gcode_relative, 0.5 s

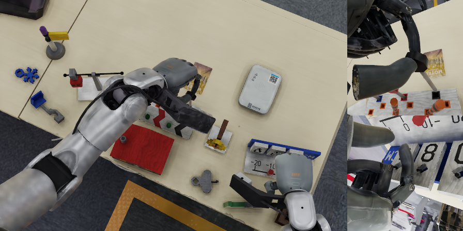R 436 -149 60, 8 -11 -99, 73 68 -1, 10, tips -36 154 33, -9 160 82, -19 121 31, -40 123 35, -59 115 34. L 485 127 145, -3 -20 -98, -98 18 0, 8, tips 45 -121 80, 40 -140 115, 16 -111 61, -1 -116 67, -23 -112 66. Camera 140 -5 1228, 25 13 -96, 47 -88 0

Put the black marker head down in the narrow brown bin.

T1 G91 G1 X-3.4 Y5.9 Z16.1 A10.6 B3.8 C-0.5 S21.9
T1 M100 (thumb) -5.8 -2.3 0.1
T1 M100 (index) -1.7 8.0 1.8
T2 G91 G1 X9.7 Y-12.6 Z30.3 A-9.5 B4.5 C0.7 S0.0
